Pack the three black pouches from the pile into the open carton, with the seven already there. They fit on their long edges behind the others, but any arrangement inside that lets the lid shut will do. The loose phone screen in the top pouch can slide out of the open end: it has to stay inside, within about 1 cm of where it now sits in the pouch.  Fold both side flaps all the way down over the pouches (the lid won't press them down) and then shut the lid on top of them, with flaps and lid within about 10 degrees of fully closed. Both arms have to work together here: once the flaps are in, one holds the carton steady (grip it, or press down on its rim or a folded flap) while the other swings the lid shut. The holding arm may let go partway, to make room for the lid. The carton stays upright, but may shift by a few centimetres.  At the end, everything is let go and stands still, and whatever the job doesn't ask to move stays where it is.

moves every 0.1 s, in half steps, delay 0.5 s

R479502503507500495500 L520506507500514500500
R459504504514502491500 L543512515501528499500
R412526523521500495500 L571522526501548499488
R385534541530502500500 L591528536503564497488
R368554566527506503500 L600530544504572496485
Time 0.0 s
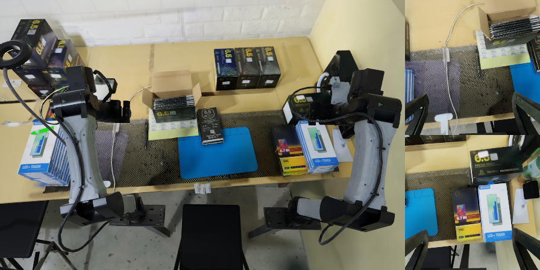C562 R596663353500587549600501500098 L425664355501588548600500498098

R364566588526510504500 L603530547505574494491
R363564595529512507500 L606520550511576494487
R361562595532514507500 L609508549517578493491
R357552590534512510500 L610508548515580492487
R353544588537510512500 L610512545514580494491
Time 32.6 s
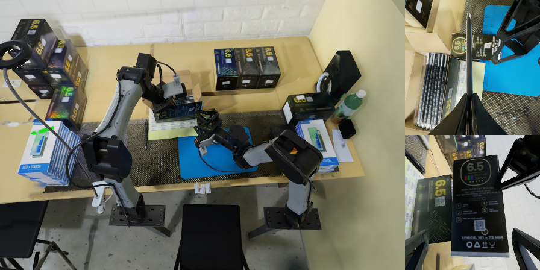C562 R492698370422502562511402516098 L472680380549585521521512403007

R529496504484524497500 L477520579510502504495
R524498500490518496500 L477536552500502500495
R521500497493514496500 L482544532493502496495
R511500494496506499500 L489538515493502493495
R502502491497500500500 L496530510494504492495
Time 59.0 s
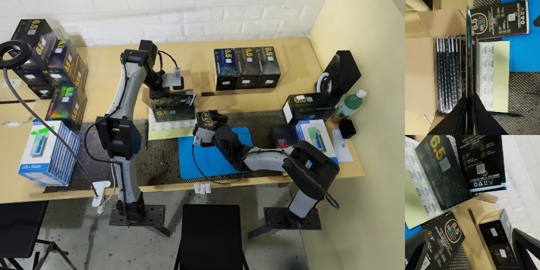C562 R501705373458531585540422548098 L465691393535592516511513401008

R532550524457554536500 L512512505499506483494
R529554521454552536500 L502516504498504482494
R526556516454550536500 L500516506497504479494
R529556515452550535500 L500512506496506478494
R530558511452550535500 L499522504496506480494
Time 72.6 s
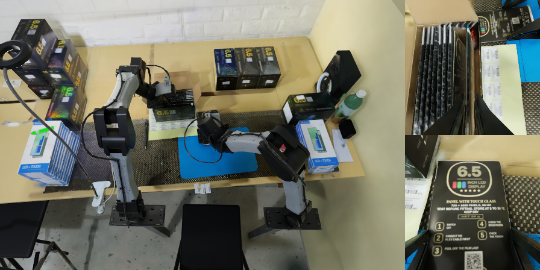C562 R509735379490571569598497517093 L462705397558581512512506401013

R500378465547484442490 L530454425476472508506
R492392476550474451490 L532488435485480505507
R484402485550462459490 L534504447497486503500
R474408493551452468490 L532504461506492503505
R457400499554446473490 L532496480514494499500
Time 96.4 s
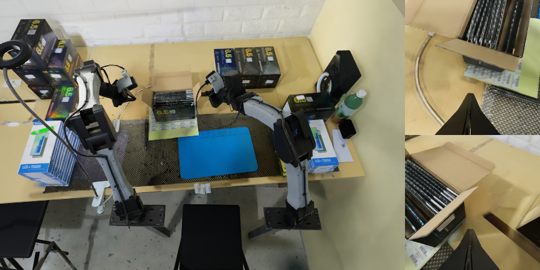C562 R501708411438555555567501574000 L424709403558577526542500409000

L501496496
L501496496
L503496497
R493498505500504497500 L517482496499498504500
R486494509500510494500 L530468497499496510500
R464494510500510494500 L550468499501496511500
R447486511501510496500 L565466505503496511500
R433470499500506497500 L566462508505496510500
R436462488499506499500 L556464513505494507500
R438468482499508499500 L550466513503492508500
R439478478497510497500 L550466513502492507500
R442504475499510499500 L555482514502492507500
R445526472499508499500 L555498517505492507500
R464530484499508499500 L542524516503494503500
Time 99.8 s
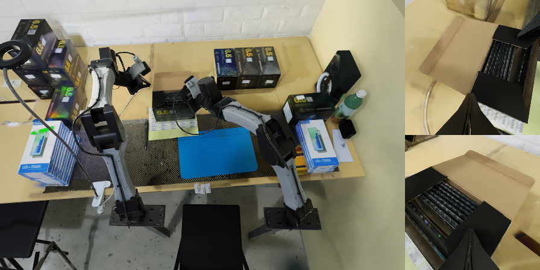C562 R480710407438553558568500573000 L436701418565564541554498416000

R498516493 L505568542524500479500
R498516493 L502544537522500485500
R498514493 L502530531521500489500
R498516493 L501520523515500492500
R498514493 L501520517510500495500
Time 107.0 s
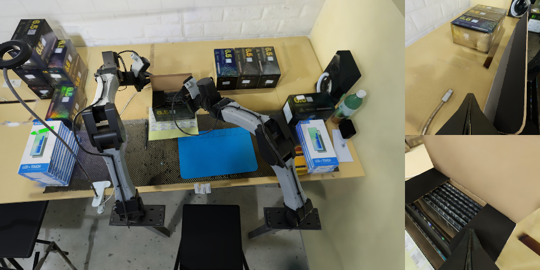C562 R478710407437553558568500574000 L447695420578545543550497413000

R616316464532500521540 L510490429490506532500
R620316471538500523535 L514500419489508536500
R612336480537502522540 L513510428495508536500
R594352485535500521528 L510518441500506535500
R568364494534498519523 L501538460499504528500
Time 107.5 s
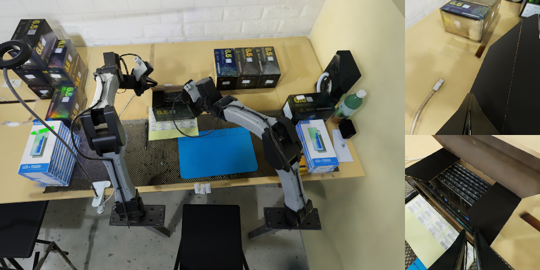C562 R485707393444567549567502575030 L449697413573556539548497413000

R551372500534498519513 L494550476498502523500
R533368514537502522508 L491542492502500518500
R524362524538504526500 L493536496504500517500
R510372531538504526500 L492526500504500514500
R502386534535504524500 L488532495501498514500
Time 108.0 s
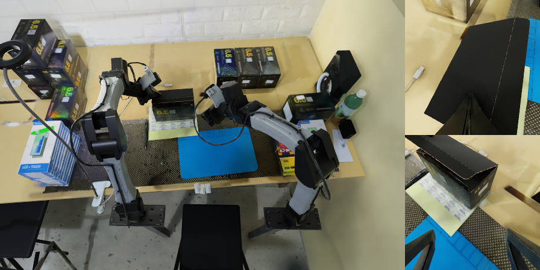C562 R505699382444568547567503574090 L453704401565570530544496410000

R500390535535504524500 L490530491498500511500
R499390537535504524500 L492528488496500510500
R499392537535504524500 L491484483498500509500
R499396540534504525500 L489440479499500510500
R499394540534504525500 L486410474499500510500
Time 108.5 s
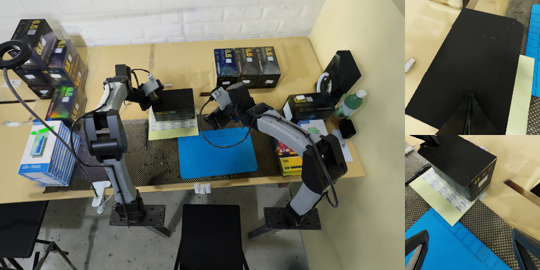C562 R508699380444569546566505575098 L453709401564570531544499410000

R499394540534504525500 L484382472500500508500
R499394540535504524500 L468376458498490514522
R499394540535504524500 L453382439493482520522
R501394541535504524500 L435402404484474523540
R501394541535504524500 L427418383480470525540
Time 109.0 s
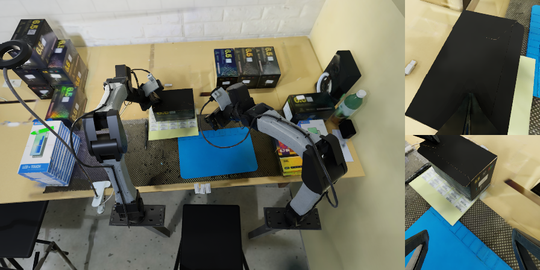C562 R508699379444569546566505575098 L453708401564571530544499410000

R501394541535504524500 L433432386480472522540
R499394540535504524500 L443448393480476519531
R499394540535504524500 L457464413484484518528
R499396537534504522500 L466476427487490515516
R499398537534504522500 L476482440491494513509
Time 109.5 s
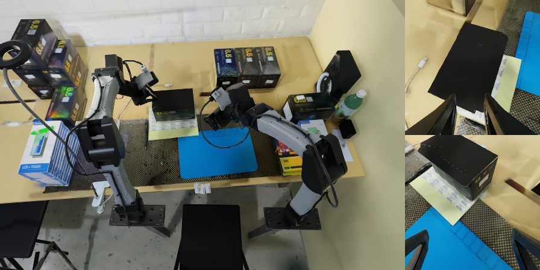C562 R508699379443569546566505575098 L446691394556575534551501414053

R499398537534504522500 L482480449494496513500
R499398537534504522500 L490486467496498507500
R499398537534504522500 L495490482499500504500
R499398534534504522500 L495492488500502503500
R499402531532504521500 L497492489
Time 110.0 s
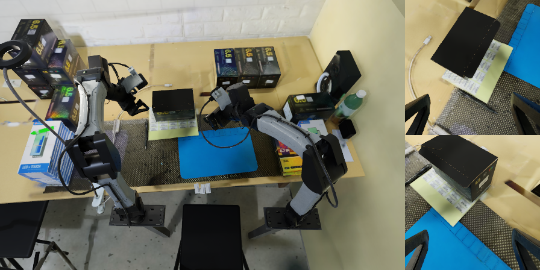C562 R508699380443568546566505575098 L438685383548581534559499419096

R496414526526502518500 L497494489500502500500
R494430522523502516500 L498496490
R495440520521502513500 L498496490
R495440520521502513500 L498494490
R495440520521502513500 L498494490
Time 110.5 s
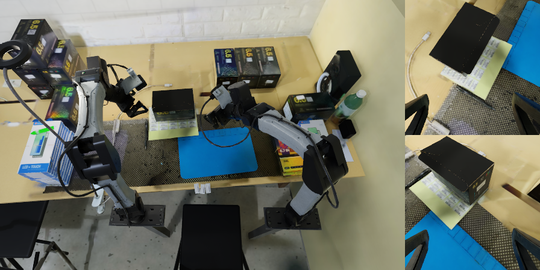C562 R508695381442564550567503574098 L438685382547582534559499419098

R495440520521502513500 L498496490
R495440520521502513500 L498494490
R497444519519502512500 L498494490
R497454516515500511500 L498494490
R495472512510500507500 L498494490
R495484509507500504500 L498496490
R495488506506500503500 L498496490
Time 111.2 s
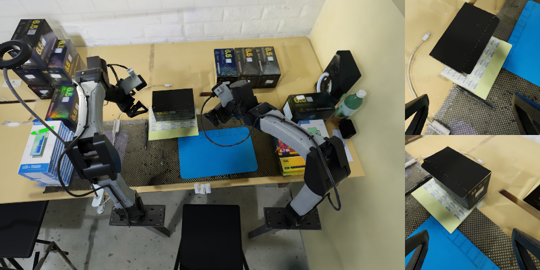C562 R508692382440561552567503574098 L438685382547582534559499419098

R495488506 L498494493
R495490506 L498494493
R495488506 L498494493
R495488506 L498494493
R495488506 L500494492
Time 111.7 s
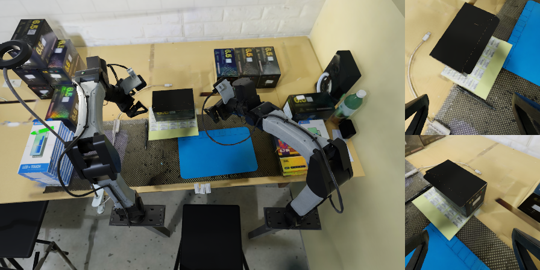C562 R508688383439557555567501574098 L438684382547581534559500419098

R495490506 L501494493
R495488506 L501496493
R496490504 L501494493
R496490504 L501496493
R496490504 L501494493
R496492504 L501494493
R496490504 L501494493
R496490504 L501494493
R496492504 L501494493
R496492504 L501494493
R496492504 L501494496
R496492504 L500494497
R496492504 L499494499
R496492504 L500494500
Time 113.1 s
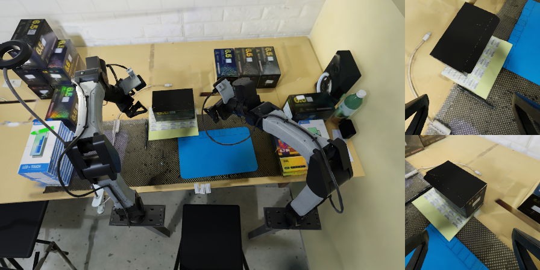C562 R508687384438556555567501574098 L438685381547581534559499419098

R497494503 L500494500
R497496503 L500494500
R499496501 L500494500
R499496501 L500494500
L500494500
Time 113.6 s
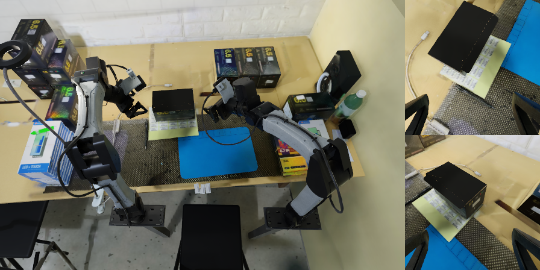C562 R508687384438556556567501574098 L438685381547582533558499419098

L500494500
L500494500
L500494500
L500494500
L500494500
L500496500
L500496500
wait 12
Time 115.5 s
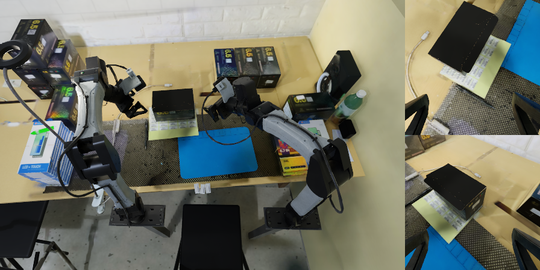C562 R507686384438555556567501574098 L438684381547582533558499419098

done
